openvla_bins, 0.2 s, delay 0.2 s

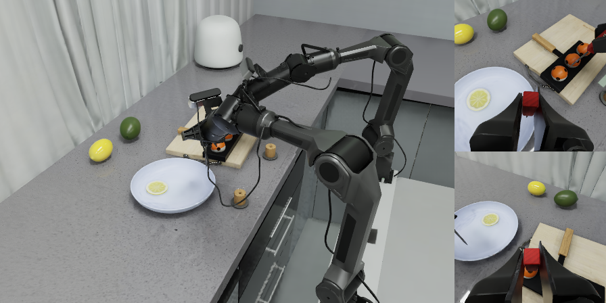R 4 -122 1214, -85 47 24, -10 -59 80, 13. L -54 -36 1101, -30 18 94, 92 -21 34, 13. Camera 747, 0 -83 -56

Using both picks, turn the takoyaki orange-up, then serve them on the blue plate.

128 128 128 128 128 128 0 128 128 128 128 128 128 0
